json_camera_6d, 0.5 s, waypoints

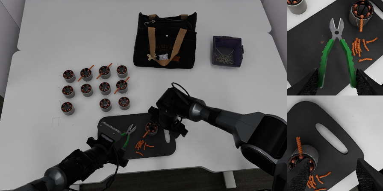R 81 115 855, 2 46 89, 78 55 -30, 62. L -89 172 819, 33 -2 95, 84 47 -28, 48. Camera 897, -1 -44 -90
{"right": {"position": [0.081, 0.115, 0.855], "rotation": [0.625, -0.701, 0.343, 0.780, 0.548, -0.302], "gripper": 0.062}, "left": {"position": [-0.089, 0.172, 0.819], "rotation": [0.437, -0.884, -0.165, 0.838, 0.467, -0.282], "gripper": 0.048}}

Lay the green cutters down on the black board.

{"right": {"position": [0.159, 0.107, 0.836], "rotation": [0.623, -0.705, 0.338, 0.782, 0.560, -0.273], "gripper": 0.063}, "left": {"position": [-0.104, 0.165, 0.854], "rotation": [0.350, -0.880, -0.321, 0.870, 0.432, -0.238], "gripper": 0.046}}
